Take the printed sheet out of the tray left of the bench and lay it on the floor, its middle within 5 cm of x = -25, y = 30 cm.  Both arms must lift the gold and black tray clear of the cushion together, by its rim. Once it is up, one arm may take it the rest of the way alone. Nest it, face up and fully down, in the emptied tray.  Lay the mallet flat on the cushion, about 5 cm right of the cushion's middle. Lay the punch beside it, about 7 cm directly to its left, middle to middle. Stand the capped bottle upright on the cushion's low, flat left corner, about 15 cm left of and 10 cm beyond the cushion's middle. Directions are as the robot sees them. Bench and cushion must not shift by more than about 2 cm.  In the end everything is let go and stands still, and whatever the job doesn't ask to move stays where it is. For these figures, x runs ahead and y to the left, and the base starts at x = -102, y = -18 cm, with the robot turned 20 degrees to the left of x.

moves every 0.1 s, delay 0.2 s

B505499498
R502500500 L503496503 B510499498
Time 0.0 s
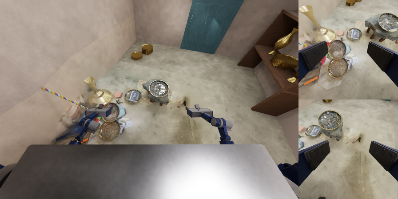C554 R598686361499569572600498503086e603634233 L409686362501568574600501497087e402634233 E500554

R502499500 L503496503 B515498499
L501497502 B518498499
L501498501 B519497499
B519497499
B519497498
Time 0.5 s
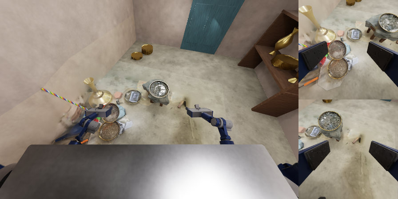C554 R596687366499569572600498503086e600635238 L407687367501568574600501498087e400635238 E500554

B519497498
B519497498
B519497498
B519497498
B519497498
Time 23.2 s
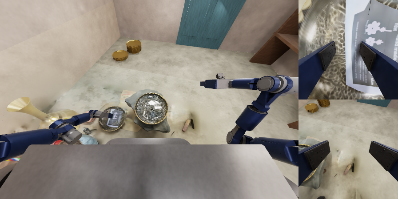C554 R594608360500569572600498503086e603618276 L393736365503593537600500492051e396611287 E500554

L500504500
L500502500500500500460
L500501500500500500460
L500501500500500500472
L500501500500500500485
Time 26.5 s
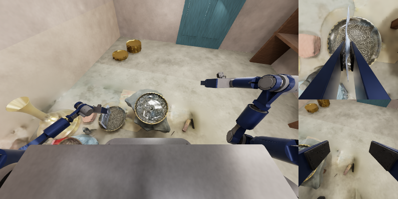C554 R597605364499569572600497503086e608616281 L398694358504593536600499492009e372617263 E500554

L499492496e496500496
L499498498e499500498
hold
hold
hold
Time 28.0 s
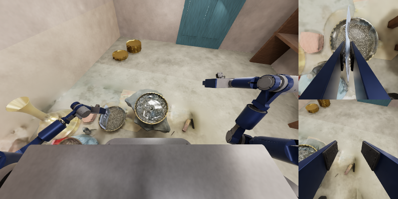C554 R595607364498570571600500503038e606617280 L400690354503593536600499493009e371617259 E500554

R491512497498500503500 L511499491499499498492
R492511497498500502500 L510499491498499499493
R492510497498500502500 L510499492
R492511497498500504500 L511499492499498498492
R492511497497500505500 L511500491498497497492
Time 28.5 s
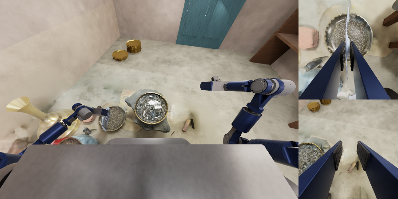C554 R591613362494572569600505503030e603619277 L405689349505594534600497495009e373619258 E500554

R491512497497499505500 L511500491497497498492
R491511497497499505500 L511500491497498498492
R491511496496500505500 L511500491498498497492
R492511497497500505500 L510499492498498497492
R491511497497499505500 L511500491498498498492
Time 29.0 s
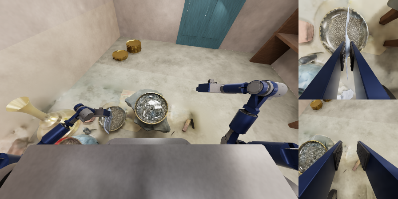C554 R586618361487575564599514503030e600621275 L411689345507595530600492500009e375621257 E500554

R491511497497499504500 L511500491498497498492
R491511497497500504500 L512500491497497497492
R491511496497500505500 L511500491497498497492
R491511497497499505500 L511500491498498497492
R492511497497499504500e500503496 L511501492498497498493
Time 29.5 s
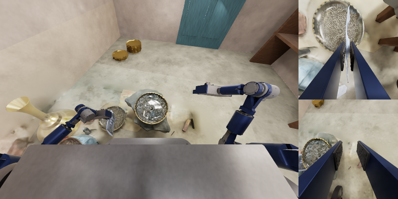C554 R581624359479578559597524503030e597622272 L417688340511596526599487506009e378622255 E500554

R492511497497499504500 L511501492498498498492
R492511497498499504500 L511500491498498497493
R491511497498499504500 L511500491497497497493
R491511496497499504500 L511501491497497498492
R491511497497499504500 L511500491498498498493
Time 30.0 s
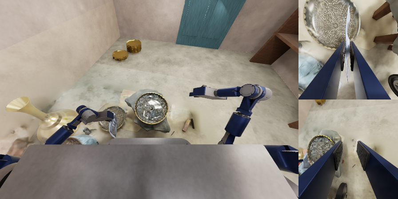C554 R577630357473579555595531503030e596624270 L423688335514596523598483511009e380624254 E500554

R491511497497500504500 L511500491498498497492
R491511497498500504500 L511501491497498497492
R492510497498499504500 L511500492498498498492
R492510497497499504500 L511500492498497498492
R492511497498499504500 L511501491497497497492
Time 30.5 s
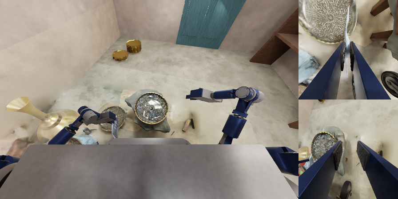C554 R572635355466579551592538503030e593625267 L429688331518597519597479516009e384625253 E500554

R491511497498499504500 L511501491497498497492
R491511497497499504500 L511501491498498498492
R491511497497498504500 L512501491498498498493
R491511497498498504500 L512501491498497497492
R491511497498499504500 L512501491498497497492
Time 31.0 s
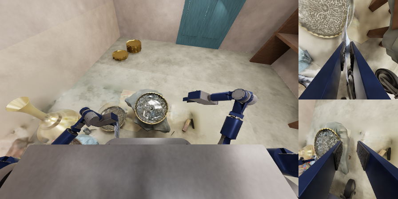C554 R567640354459579546589545503030e591626265 L435688326521596516595476521009e387627251 E500554

R492511497498499504500 L510501492497498498492
R491511497498499504500 L510502492497498498492
R491511497497499504500 L511503491498498497492
R491511496497498505500 L511503491498498497492
R491510497498498505500 L511503491498497498493
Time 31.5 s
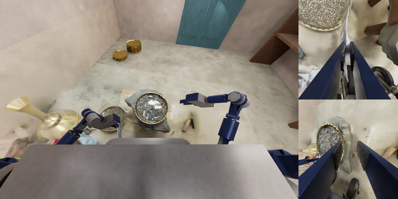C554 R562647352451577541585553502030e589627262 L440689321525596512592472527009e390628248 E500554

R492511497498499504500 L511503491498497498492
R492510497498499504500 L511503492498498497493
R492510497497498505500 L510504493
R492510497497498505500 L509506492
R492511497497498505500 L507509493
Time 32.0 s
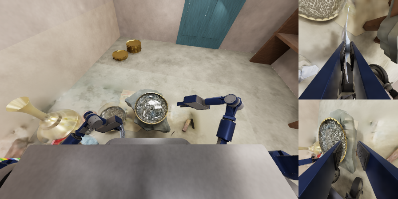C554 R558651350444574537580559502030e587627261 L446690317529595510590470532009e393629245 E500554

R491511496498498505500 L505511494
R491511497498498505500 L502513495
R491510497498498505500 L498514496
R491510497498498505500 L496513497
R491510498497498504500 L497513497
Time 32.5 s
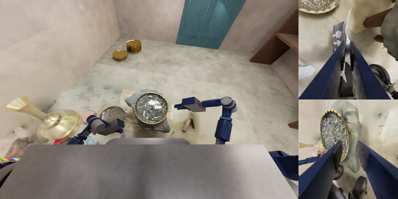C554 R553657349435570531574567502030e586627260 L448696314529595511590469532009e394630242 E500554

R491510499498499503500 L494511497
R491510500499499503500 L491510496
R490511500499499503500 L489509496
R490511501499499502500 L489509496
R490510501499498502500 L490510496
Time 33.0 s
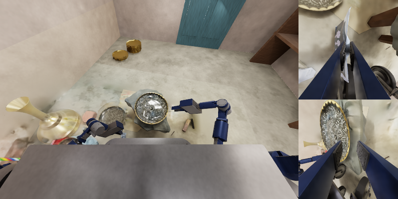C554 R548663348431567527570572501030e585627260 L444702312529595511590469532009e391629239 E500554

R491509500499498503500 L491509496
R496505500 L490508496
L489508496
L489507496
L489507496
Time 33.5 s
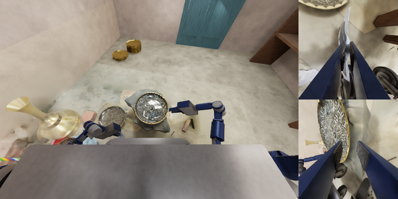C554 R546666348428565524567574501030e584627261 L439705311529595511590469532009e388629236 E500554

L488508496
L489508496
L488508495
L489507495
L490508496
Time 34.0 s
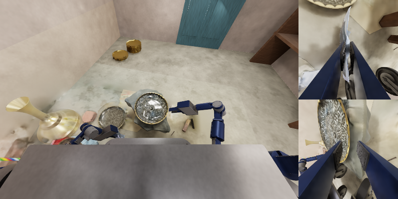C554 R546666348428565524567574501030e584627261 L433709308529595511590469532009e385627234 E500554

L490509496
L490508496
L489509496
L490509496
L490509496
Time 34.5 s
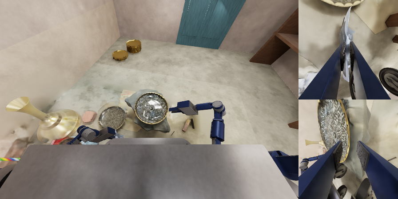C554 R546666348428565524567574501030e584627261 L427714306529595511590469532009e381626231 E500554

L489509496
L490509497
L491510497
L492511497
L492511497
